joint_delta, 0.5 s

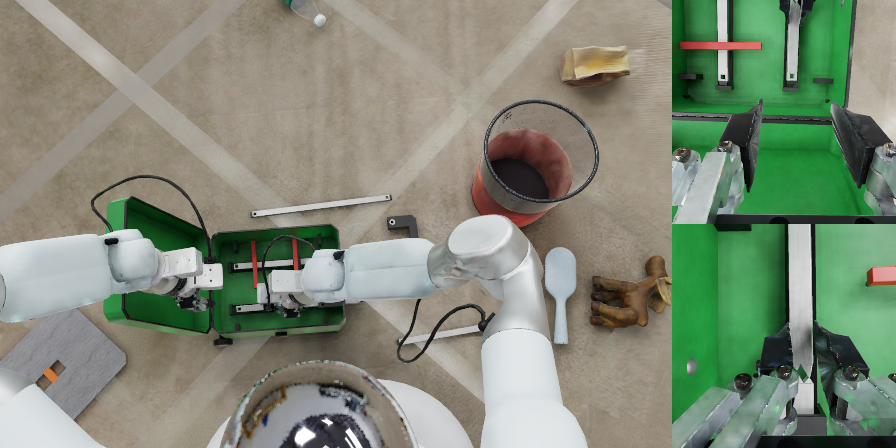R joints 2 79 -92 70 55 -20 -9, 360 109 40, 1 45 -89, 100 -3 0, 14. L joints -50 -50 130 -103 -57 8 19, 366 210 210, 0 -28 -96, -100 1 0, 43. Camera 99 -10 1425, 30 -3 -95, -10 -99 0

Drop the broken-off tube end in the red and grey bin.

R563458523613525443516487 L500500500500500500500501
